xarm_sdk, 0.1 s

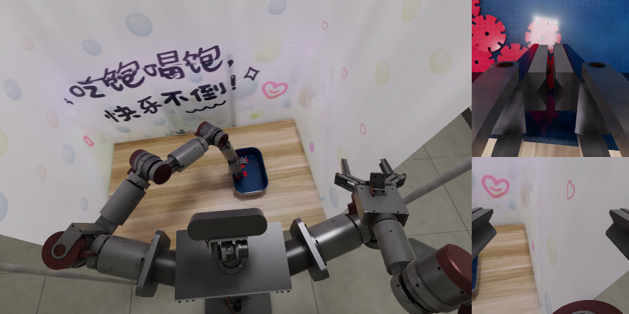R 144 -366 569, 88 -24 -42, -19 -97 17, 82. L 386 -70 34, 4 -21 -98, -98 -17 0, 4. Camera -141 -13 1171, 48 -3 -88, -9 -100 -1
right.set_servo_cartesian([144.2, -366.1, 569.5, 158.3, -63.3, 8.6])
right.set_gripper_position(846)
left.set_servo_cartesian([386.1, -70.2, 33.7, -179.9, -12.6, -80.0])
left.set_gripper_position(42)

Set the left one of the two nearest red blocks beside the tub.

right.set_servo_cartesian([144.2, -366.2, 569.5, 158.3, -63.3, 8.6])
left.set_servo_cartesian([383.5, -69.2, 31.1, -179.8, -12.7, -80.0])
left.set_gripper_position(24)
